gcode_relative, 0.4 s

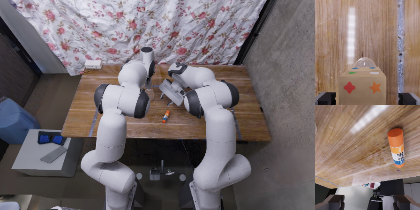R 518 -16 134, -49 62 -61, -68 -71 -18, 54. L 647 99 190, 1 0 -100, 100 0 1, 69. Camera -181 22 1128, 56 1 -83, 1 -100 -1

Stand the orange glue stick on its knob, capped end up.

T1 G91 G1 X-7.6 Y-7.6 Z-19.5 A-6.5 B-3.8 C5.0 S55.6
T2 G91 G1 X-11.7 Y25.3 Z31.7 A-0.1 B-0.1 C0.0 S70.6
